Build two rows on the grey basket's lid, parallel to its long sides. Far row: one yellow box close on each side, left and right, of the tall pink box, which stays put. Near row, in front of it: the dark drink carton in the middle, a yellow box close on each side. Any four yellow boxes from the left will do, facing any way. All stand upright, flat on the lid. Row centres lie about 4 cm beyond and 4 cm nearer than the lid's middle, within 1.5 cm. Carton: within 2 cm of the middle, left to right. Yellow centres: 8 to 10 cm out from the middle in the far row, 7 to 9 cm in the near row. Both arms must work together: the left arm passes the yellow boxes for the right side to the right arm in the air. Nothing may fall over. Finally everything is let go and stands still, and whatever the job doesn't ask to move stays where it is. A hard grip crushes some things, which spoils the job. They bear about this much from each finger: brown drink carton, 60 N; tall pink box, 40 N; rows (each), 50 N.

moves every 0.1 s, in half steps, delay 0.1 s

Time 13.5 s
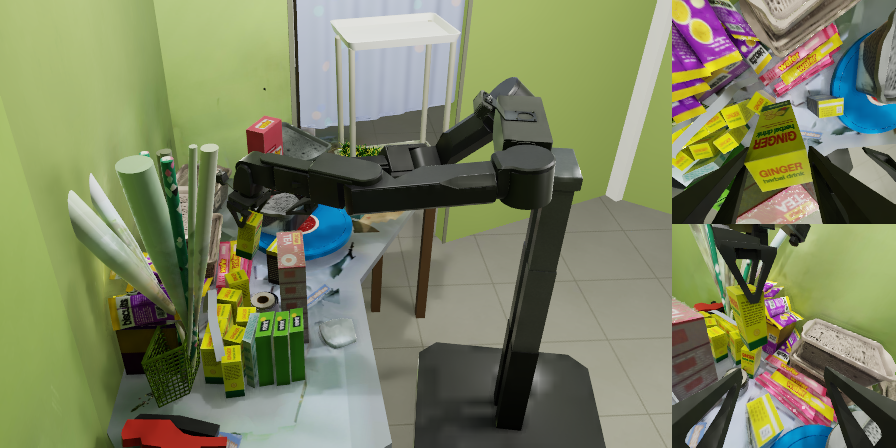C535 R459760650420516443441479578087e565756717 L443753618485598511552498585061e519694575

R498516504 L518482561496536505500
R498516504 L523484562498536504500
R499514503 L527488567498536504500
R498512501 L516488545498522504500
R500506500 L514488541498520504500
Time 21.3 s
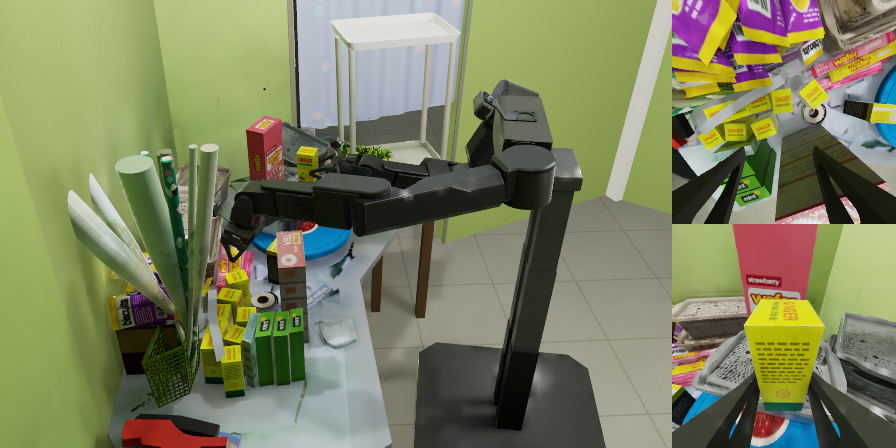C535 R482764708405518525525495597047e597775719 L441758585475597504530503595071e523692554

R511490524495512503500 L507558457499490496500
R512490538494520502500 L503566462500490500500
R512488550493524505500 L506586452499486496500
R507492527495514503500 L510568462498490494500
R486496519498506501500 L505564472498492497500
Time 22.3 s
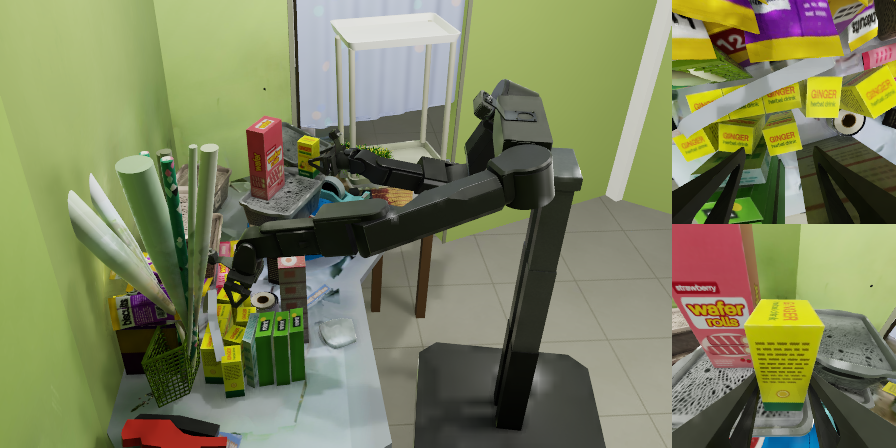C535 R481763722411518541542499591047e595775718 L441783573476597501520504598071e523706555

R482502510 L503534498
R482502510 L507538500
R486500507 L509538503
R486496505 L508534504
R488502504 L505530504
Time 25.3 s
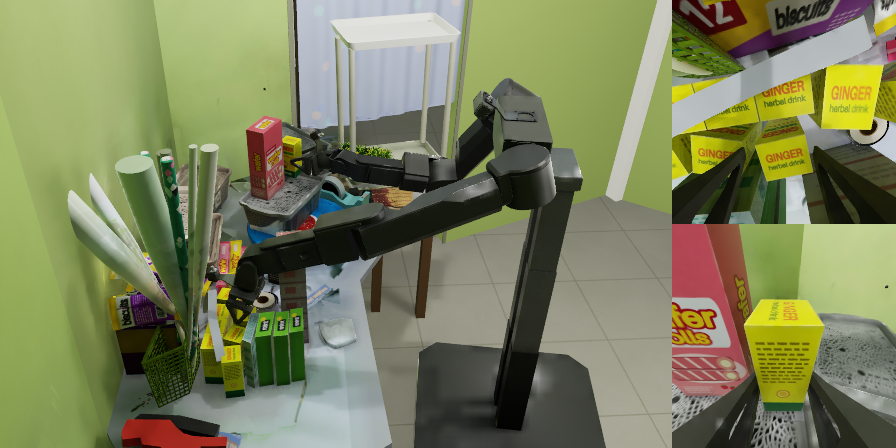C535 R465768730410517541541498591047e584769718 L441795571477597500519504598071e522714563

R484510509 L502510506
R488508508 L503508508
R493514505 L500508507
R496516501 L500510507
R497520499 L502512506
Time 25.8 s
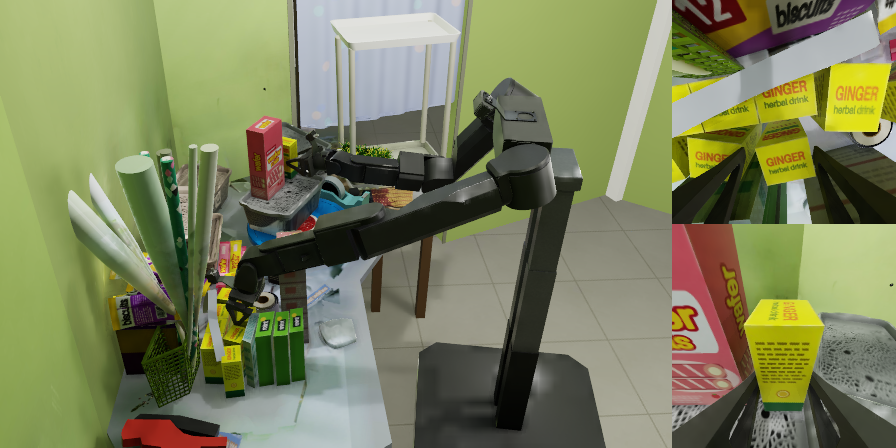C535 R462770732410517541541498591047e581768717 L441796571477597501519504598071e522715565

R497516499 L503512505
R498510501 L501506504
L502504506
L502502506
L502504506
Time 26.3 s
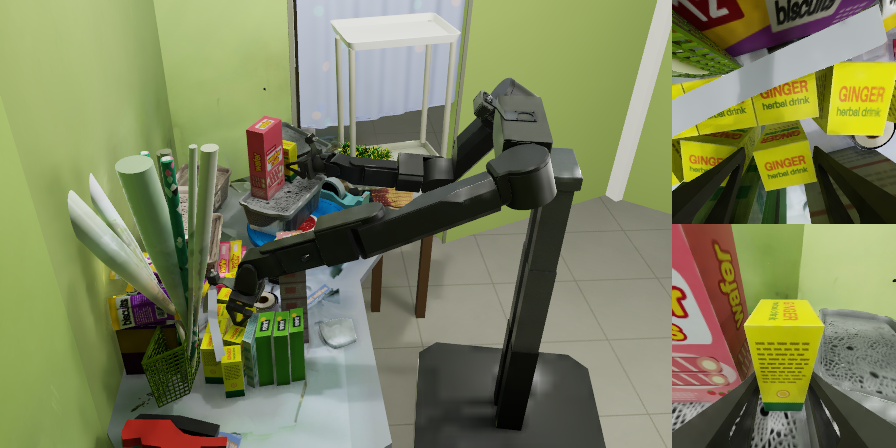C535 R462772732411518541541498591047e581768717 L441798572477597500519504598071e522716567

L502504506
L502504506
L501502504
hold
hold
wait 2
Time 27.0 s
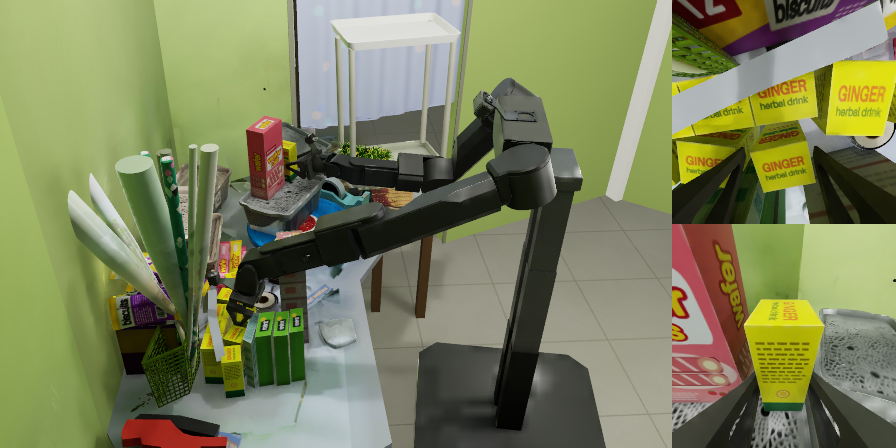C535 R462772731411518541541498591047e581768717 L441798572477597501519504598071e522716567

R500500500500500500522 L501500502500498500494
R502500499500500500522 L501500502500498500494
R502500499499500498515 L501500502500500500488
L500498500500500500488
L501498497500500500488
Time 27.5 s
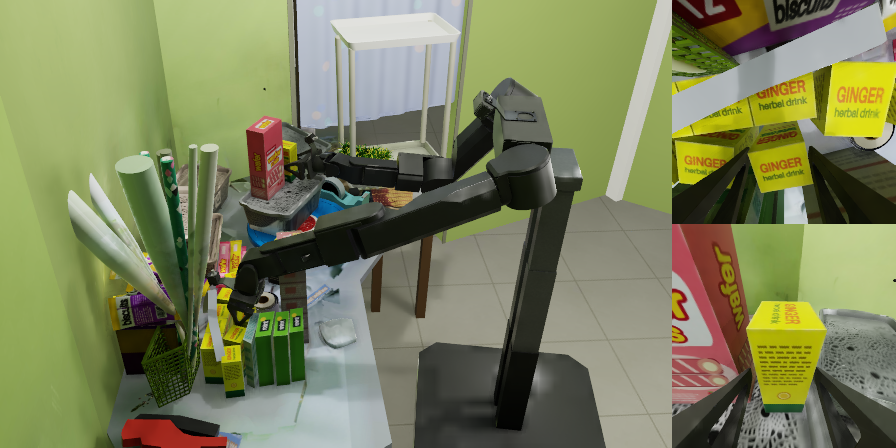C535 R462772732411518541541498591067e580768717 L441798572477597500518504598060e522716567

L501500497500500500488
L501500502500500500494
R502504499 L500498500500500500494
R515502494 L500500500500502500494
R530500487 L500498500500502500504
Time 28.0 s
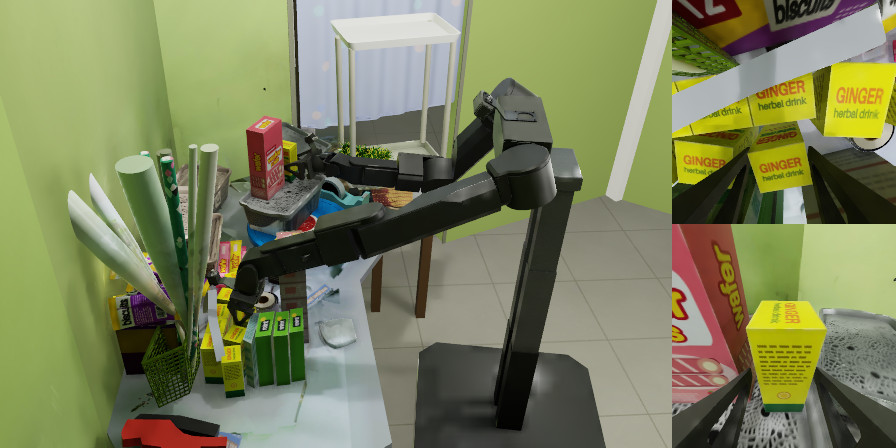C535 R462772731411519541541498591067e581768717 L441798573477597500518504598059e522716566

R547490477 L501472497
R558490472 L501446497
R555480464502496503500 L499422498
R549472461503492505500 L487400499
R545472459505490504500 L486394505
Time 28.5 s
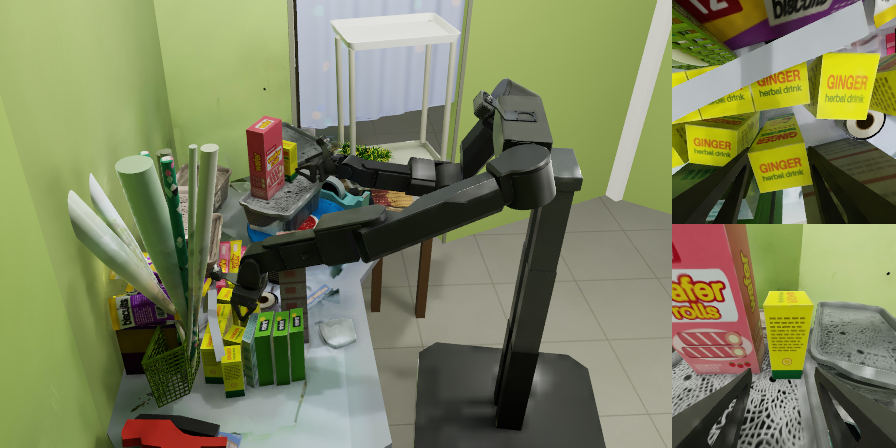C535 R472771725410520540541500591067e589773716 L443792572479598500518504598059e523712558

R530482477504494502500 L491432504
R513488469504488502500 L494436499
R502490460503482501500 L497428492
R502492450503478501500 L490404490
R506498469503486501500 L483420490500498507500e507470475
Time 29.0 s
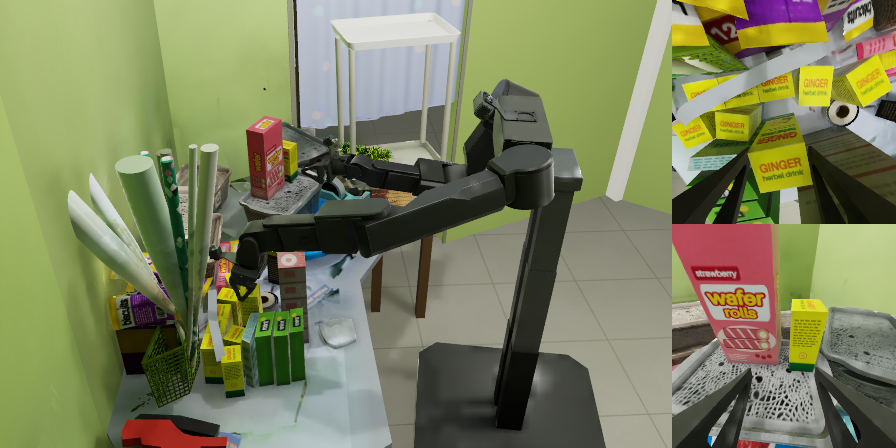C535 R476767716406518531531500595067e593774717 L444777574480598501520503598059e524703551

R504500471503486501500 L491428497e507476478
R498500462502482499500 L498428504
R497498453502478499500 L498416501501502502500
R500496471503486501500 L487422499
R499492474504488502500 L485436520502506506500
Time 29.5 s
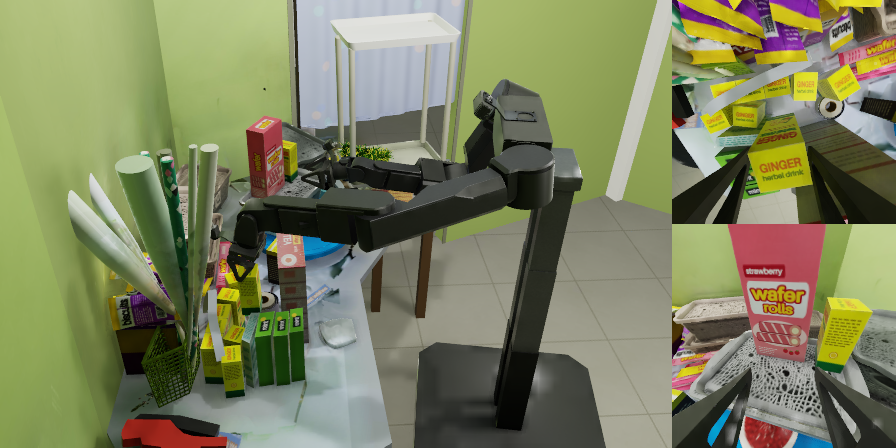C535 R475768706403519516517501599067e594774718 L444762575479598501521504598059e525696548

R497492461503482501500 L491456543499514503500
R495494450503478501500 L490452560499520503500
R494490453504478502500 L485452581501522504500
R492486457501478502500 L482462583499522506500
R492486460501480502500 L483476577499522503500
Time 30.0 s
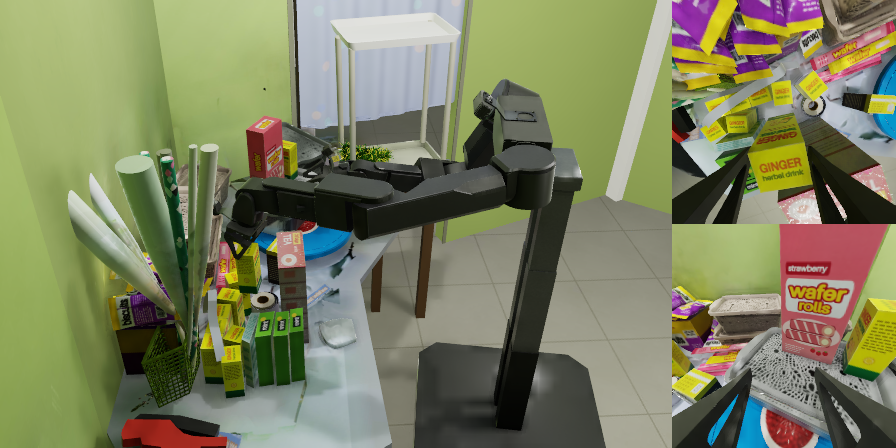C535 R474768695402519500500501600067e593773719 L443754587479598505535502594059e524692552

R494490477504488502500 L485480542499512503500
R493496476503486501500 L484476540498510504500
R493496466503482501500 L485474552498516504500
R490496461503480501500 L484472572498520504500
R492502478502488499500 L488474557499514506500
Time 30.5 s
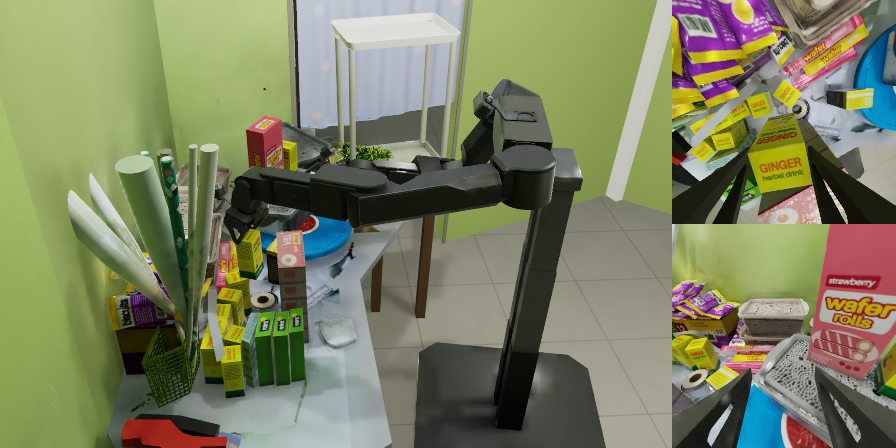C535 R473765684403517484484501599067e590772720 L442754602481598509551501586059e521692562

R492506481503490498500 L490476546499512506500
R491504470503484498500 L496478544498518504500
R489502459504480499500 L496476561498520504500
R491502480503488501500 L498476553498514504500
R492506478502488499500 L502476549496514505500
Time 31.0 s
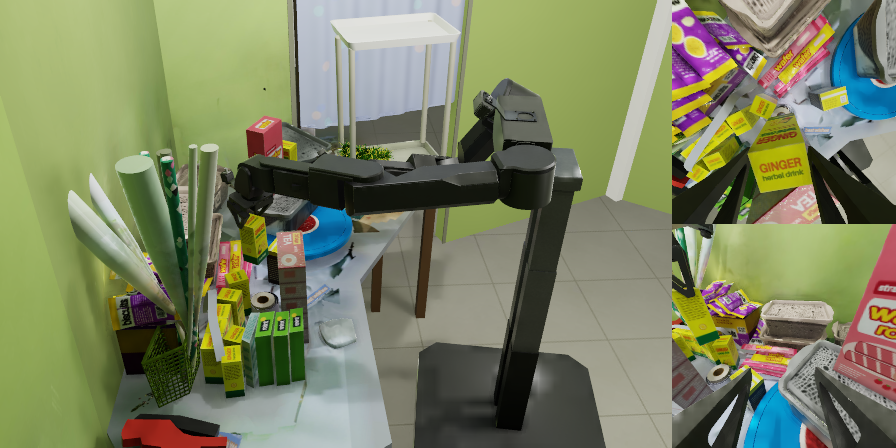C535 R471764675406516471470501596067e586769720 L444753617483598514565501576059e520692572

R492506467503482498500 L509476548497520507500
R489502459503480498500 L513478557497522507500
R487500460502482499500 L523480576498528504500
R488504457502480499500 L529480584498530504500
R489506456502480499500 L526480572498526504500
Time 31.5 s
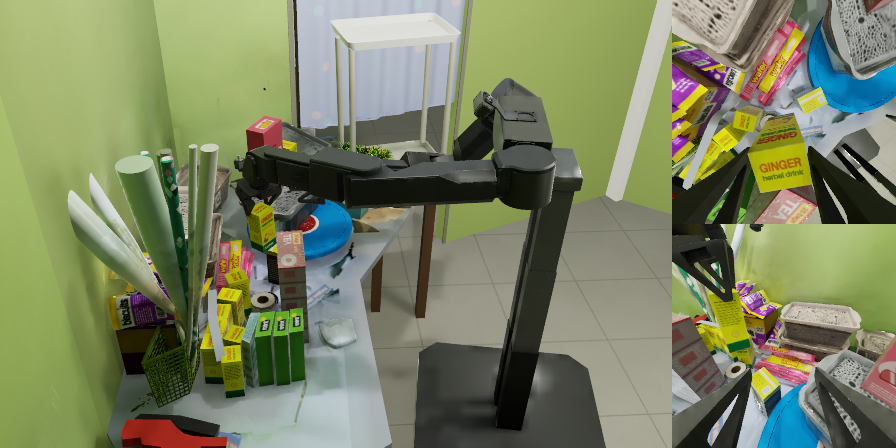C535 R470763666412517456455500589067e582767720 L449752630486598517578500563059e519691578

R491506472502490499500 L512480543496516505500
R492506478501492497500 L507482532497512507500
R495508475501490497500 L508482529497512507500
R493504476502490499500 L510482532496512505500
R494502480500492500500 L508482533496512505500
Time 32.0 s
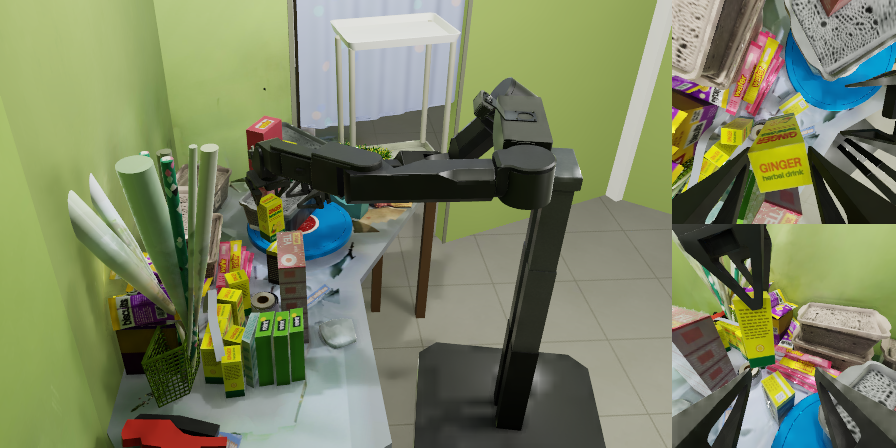C535 R469763658417517446446501584067e577764719 L454752640488597519585500552059e519691583

R494504485502494499500 L505482528496510505500
R494506487502494499500 L500484517496506505500
R495504486 L496484512496506505500
R495504489501496497500 L496484512496506505500
R496504488 L496484515496504505500
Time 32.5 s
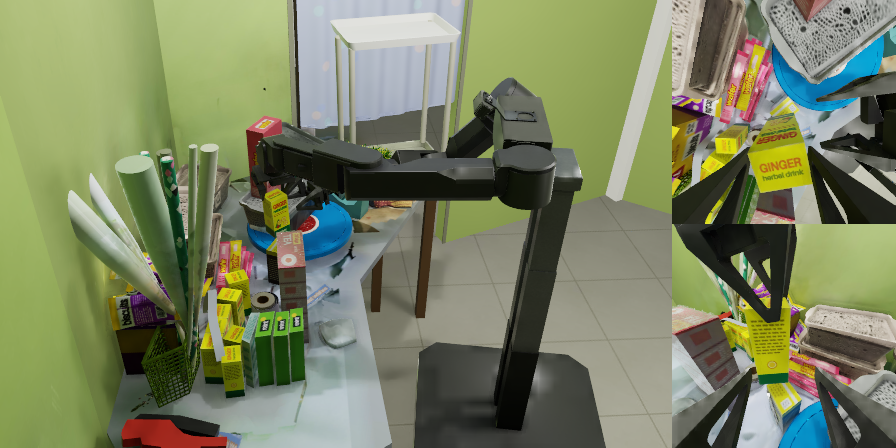C535 R468763655420516442441500581067e575763719 L457752646490597520589500545059e520691586

R495502489502496499500 L496484512496504505500
R497504492 L492484506496502505500e504478517
R498506497 L490484500496500505500e505478514
R499504498 L488484496496498505500
R498506497 L487482499497498507500
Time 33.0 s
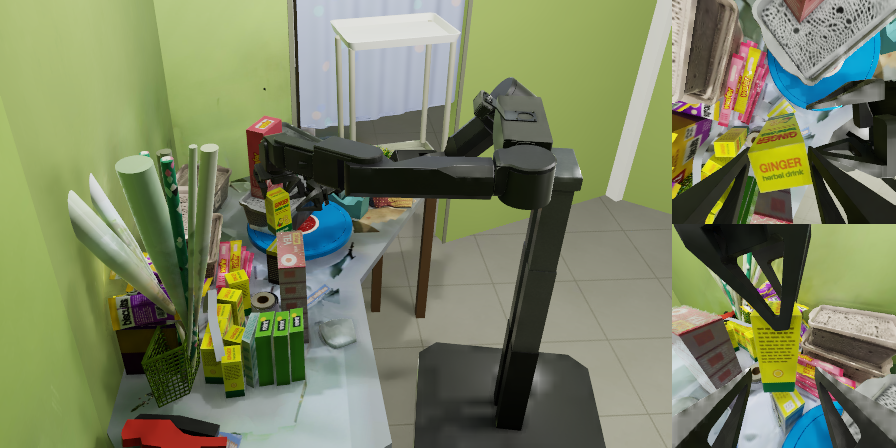C535 R468763654421517441440501580067e574763718 L458752648490598520591500542059e520690588

R499504498 L490484500
L492484498
L493486500
L496494501
hold
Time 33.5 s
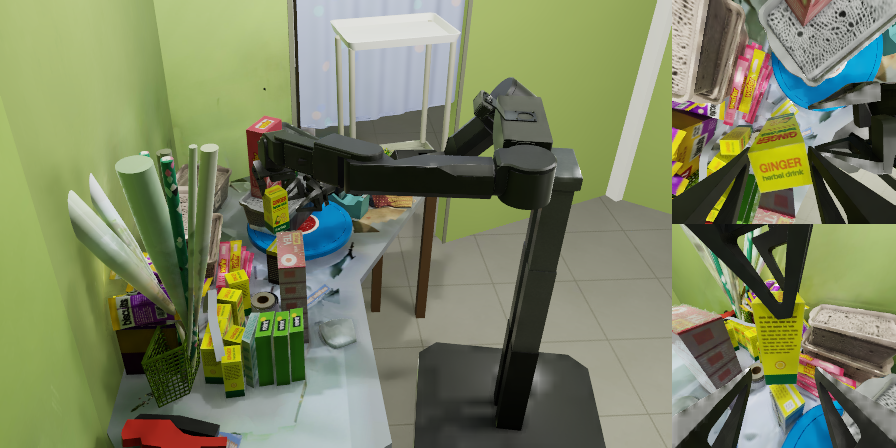C535 R468764654422517441440501580067e573762718 L457750648488597519591503542059e520688588

hold
hold
hold
R492498491500498500518
R484498484501496497518
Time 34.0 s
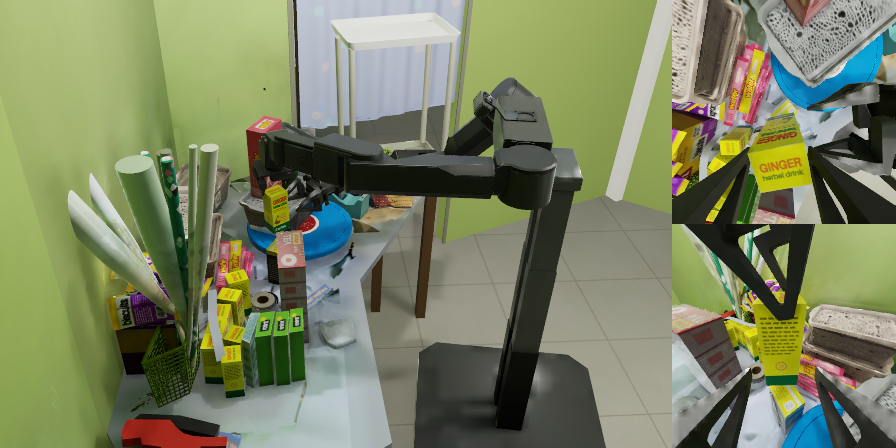C535 R467764653422518440439500579075e573762718 L457750648488597519591503542059e520688589

R480496482501498497511
R489496491
R492504496
R489506495
R487502492
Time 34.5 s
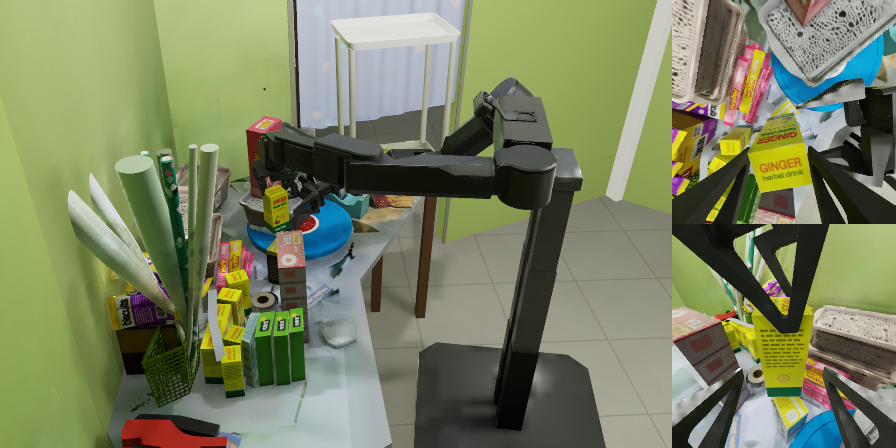C535 R464763650423519439438501579085e570761716 L457750648488597519591503542059e520688589

R486498487
R488500489
R492504496
R497504499
hold
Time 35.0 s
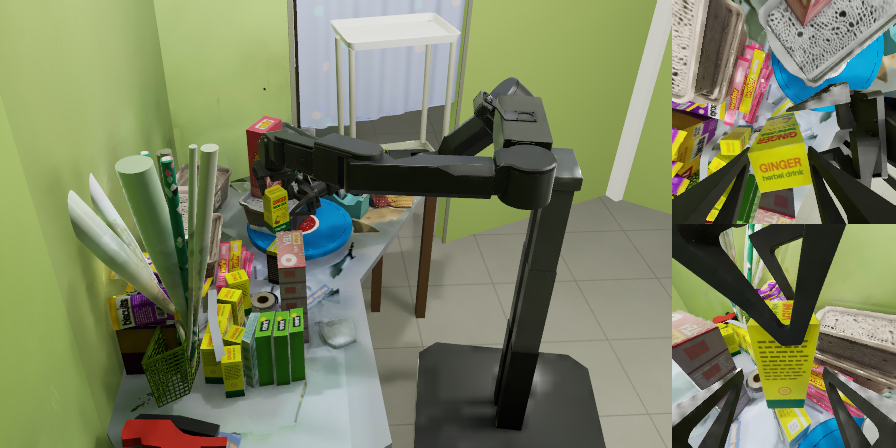C535 R462763648423518439438502579085e567760714 L457750648488597519591503542059e520688589

hold
hold
hold
hold
R500500500502500499494
R500500500502498499494
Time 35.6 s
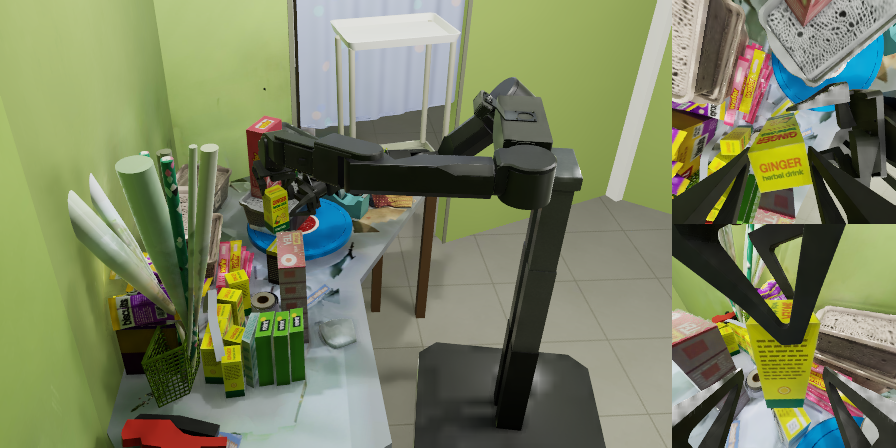C535 R462763648423519439438502579084e567760714 L457750648488597519591503542059e520688589

R500498500500498500488
R499498503500500500488
R499500503500500500488
R499500503500500500488
R499500503500500500488
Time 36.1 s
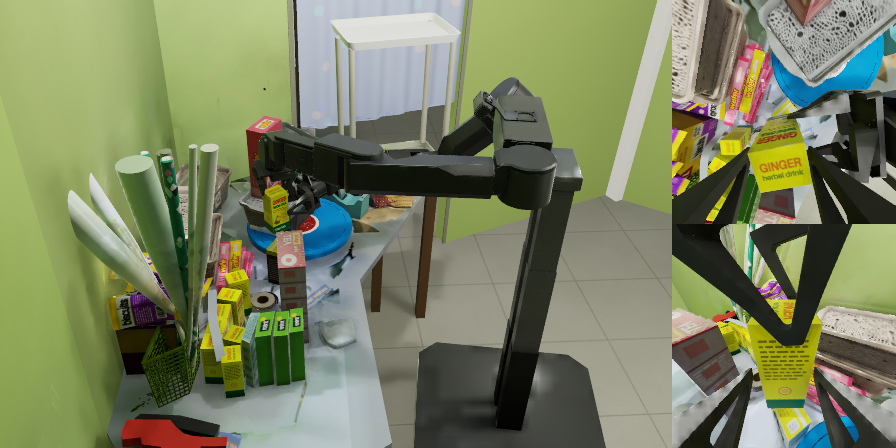C535 R462763648423519439438501578062e567759714 L457750648488597519591503542059e520688589

R499500503500500500488
R500500500500500500488
R500500500500500500489
R502500499500500500492
R500500500500500500494
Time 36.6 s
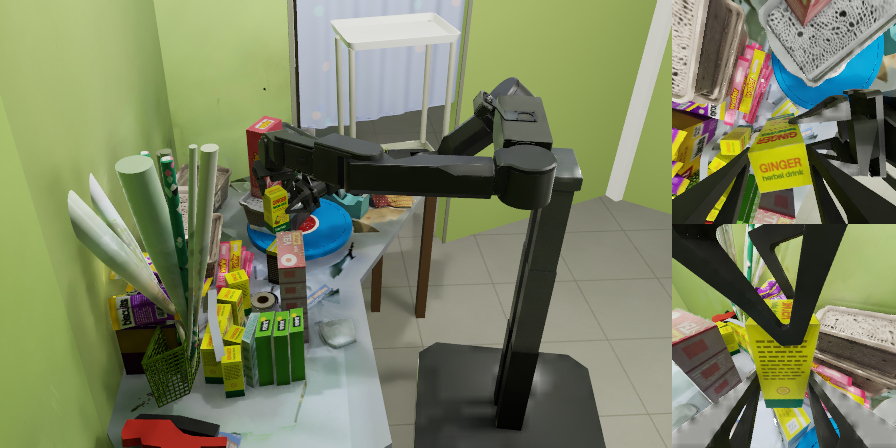C535 R462763648423519439438501578047e567759714 L457750648488597519591503542059e520688589

R502500499500500500494
R502500499500500500504
hold
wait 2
L500498500500500500514
L500500500500500500512
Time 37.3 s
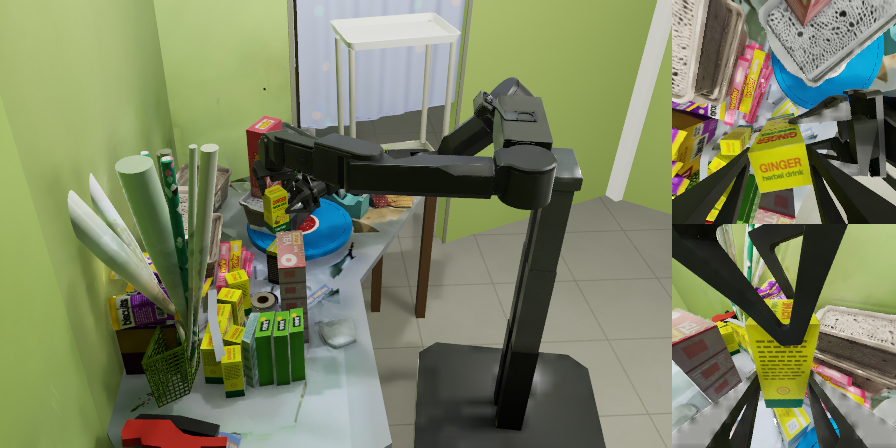C535 R462763648423519439438501578047e567759714 L457750648488597519591503542061e520688589

L500500500500500500508
hold
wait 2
R502500506500504500500 L502474499
R505502511500510500500 L502444499
R508502509500510500500 L499420503
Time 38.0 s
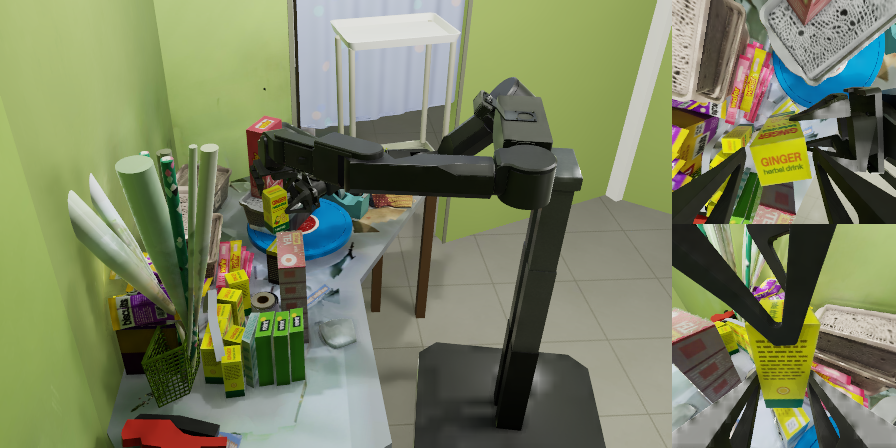C535 R461764649422520441440501580047e567760714 L457748648488598517590504542070e520687588

R511496512498518501500 L485434479507490503500
R505488521499530503500 L476466451509478503500
R509482506496520505500 L483492446507482500500
R510478490495516506500 L481506433504480499500
R507480503498524504500 L480516439506476501500
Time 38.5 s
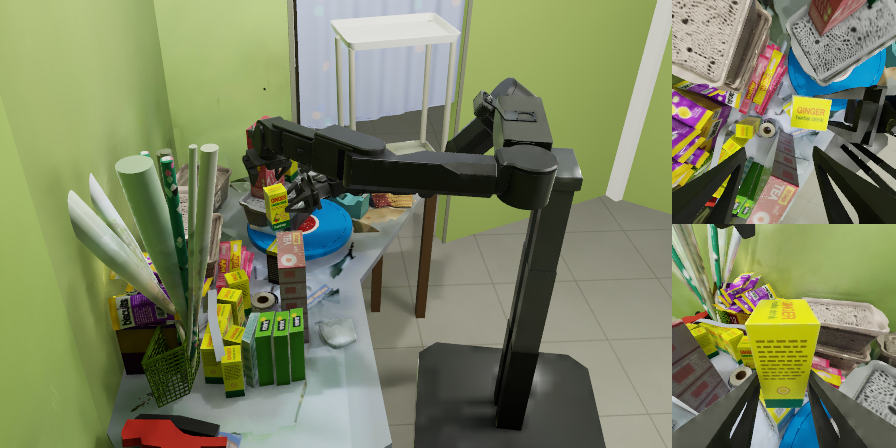C535 R462765655412521458457501590047e572765712 L452737640483597518584505554070e521682582

R509484506497522502500 L485520443506480501500
R509484503498520504500 L481524430504478499500
R506482508498524504500 L478534425503476501500
R506482505495522503500 L482538432503478501500
R506484505496522505500 L485542433503478498500
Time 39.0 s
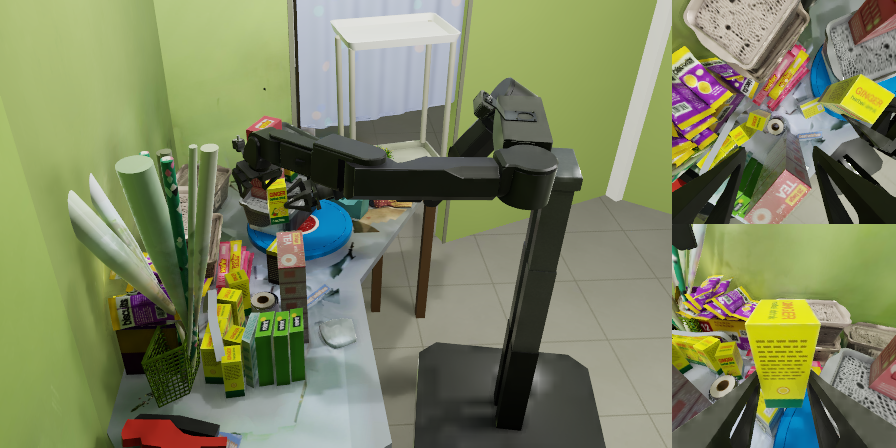C535 R462764660404521479479499598047e575769706 L446738627475595518571505571070e521683572

R507486510498526504500 L486544430504476499500
R506488508497522502500 L487542436504478499500
R506488505497522502500 L489548432503478498500
R506488513497526502500 L487550431503474501500
R505490507497522502500 L491550438503478501500
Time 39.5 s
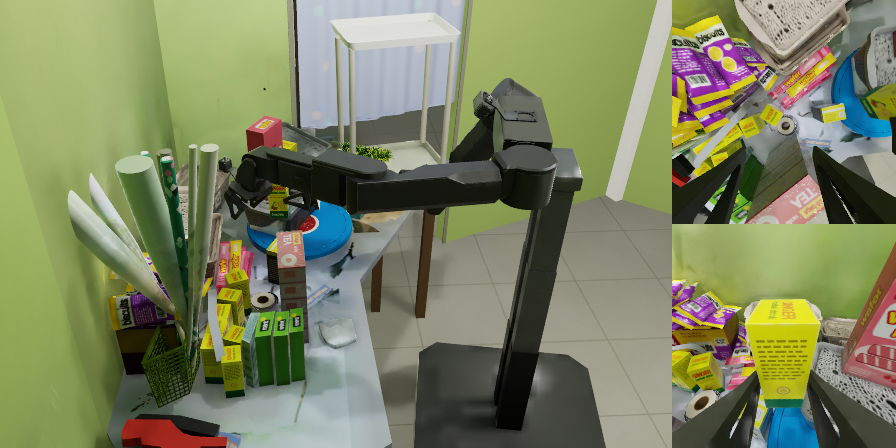C535 R463763665402519502502499600047e575772698 L440745613469594515554504584070e521687564

R503492508498522501500 L494556439503478498500
R501498516497526499500 L493560437504476499500
R500500514497524499500 L495558440504478499500
R495504513499522498500 L497564439503478498500
R490502521500526500500e475486481 L495566443504478499500
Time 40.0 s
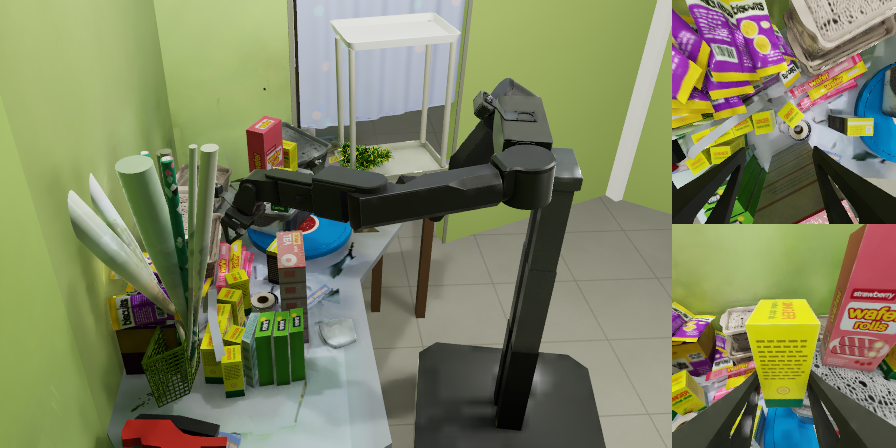C535 R464761669404518523524500597047e574773691 L437755600463592511537504593070e521693559

R487498524500526500500e468480486 L495568447506478498500
R472490522503516501500 L496578449505480497500
R460494523500510500500 L497582453503484498500e503560493
R457498530500512500500 L499584464503488498500e503560498
R456500538499510498500 L505586482507492495500
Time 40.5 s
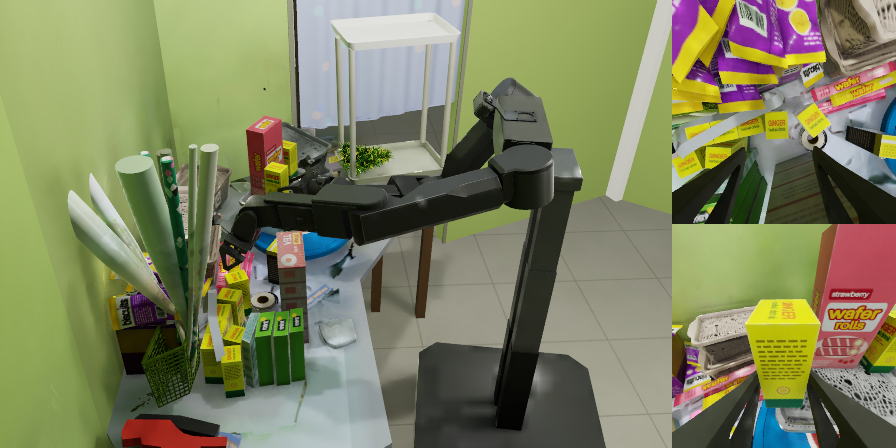C535 R460761676410517539540500592047e568769688 L434769591460591507524503597070e522702559

R456502528e464468515 L507576495504496495500
R464500525e469470519 L505564507
R470492523506500501500 L506556505
R480496524 L506544498
R479504519 L508536497
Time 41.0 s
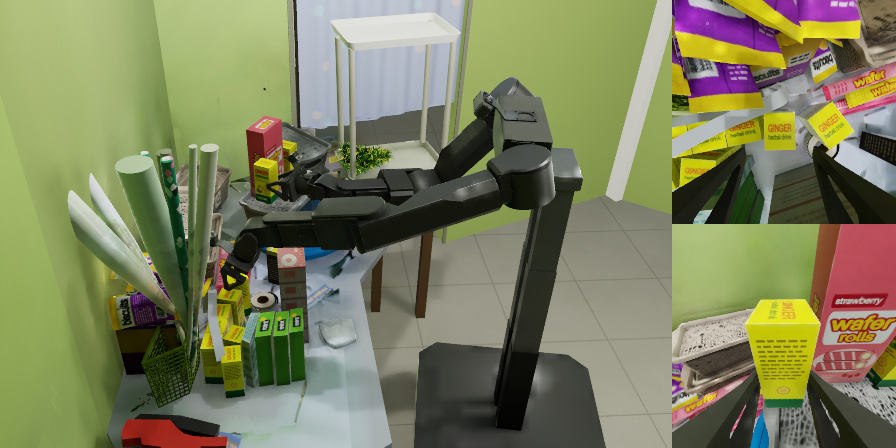C535 R452762681411518542542501591047e562764689 L434783589460591507522502598070e521710563

R479504519 L507530500
R480502521 L508528504
R484502516 L508528504
R486500512e485482513 L508526504
R490502510e486484512 L509526503
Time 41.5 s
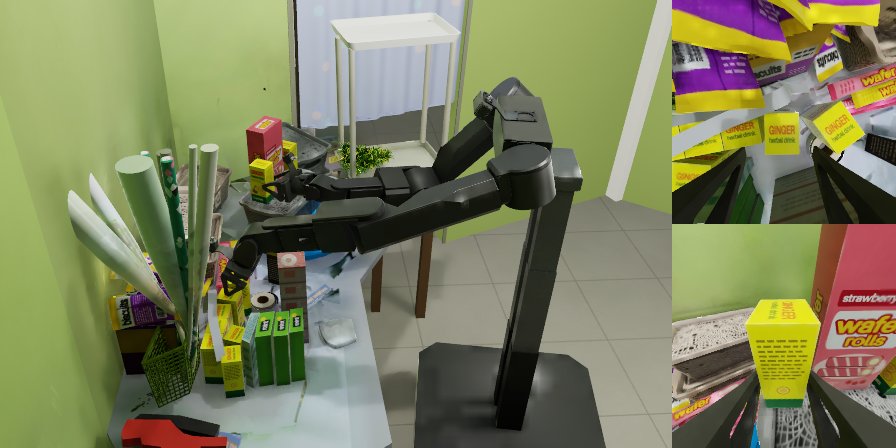C535 R448764684411519541542501591047e560762689 L433786589460592506521503598070e521712565

R490500510506500501500 L509526503
R492506510 L509526503
R496504508 L508522504
R496498505 L508518504
R497494502 L509516503
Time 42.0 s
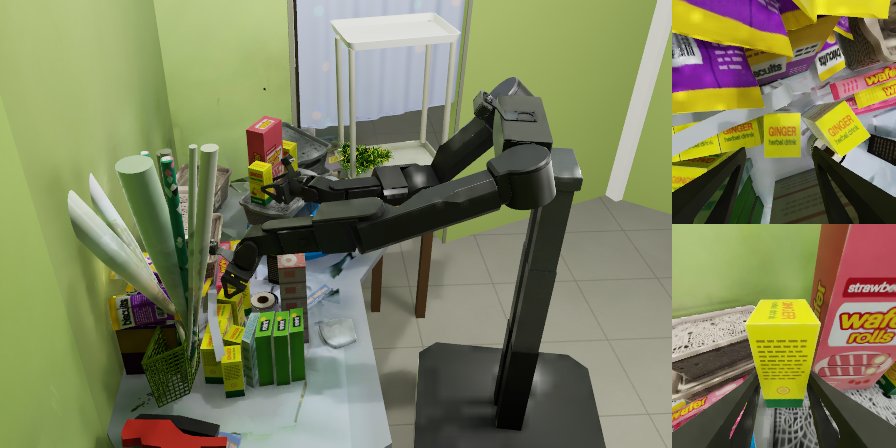C535 R447766685411518542543500590047e559761690 L433788588460592506521503598070e521713566

R497494502 L509516503
R497494502 L511516505
R497494502 L508514502
R497494502 L504506502
hold
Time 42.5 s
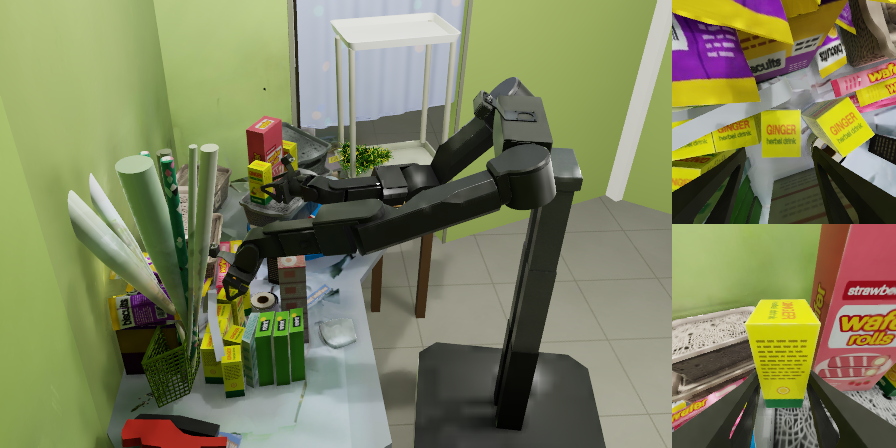C535 R447765685411518542543500590047e558760690 L434790589461592507521502598070e522714566

hold
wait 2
R496504508 L500504500500500500494
R493508515 L499510503500500500494
R493510522500498500500 L500516500500500500490
R494510526 L501520502500498500493
